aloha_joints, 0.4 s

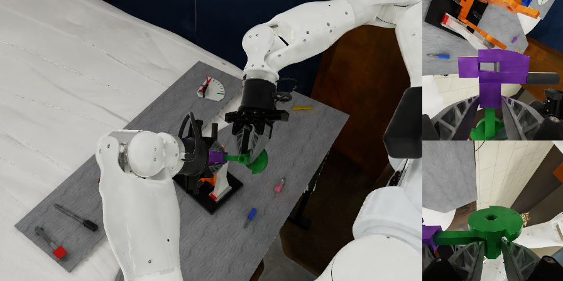R joints 26 -43 -31 -107 -79 -23 -53, 302 43 437, -34 84 -43, -87 -11 48, 22. L joints 21 -38 -33 -98 148 25 85, 355 53 399, -25 -73 -64, 42 -67 61, 24. Camera 108 450 1038, 36 -52 -78, -82 -57 0
[0.366, -0.668, -0.581, -1.715, 2.589, 0.433, 1.483, 0.29, 0.455, -0.755, -0.541, -1.862, -1.385, -0.400, -0.926, 0.27]

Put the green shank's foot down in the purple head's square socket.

[0.366, -0.668, -0.581, -1.715, 2.590, 0.433, 1.485, 0.00, 0.437, -0.782, -0.541, -1.822, -1.391, -0.393, -0.942, 0.00]
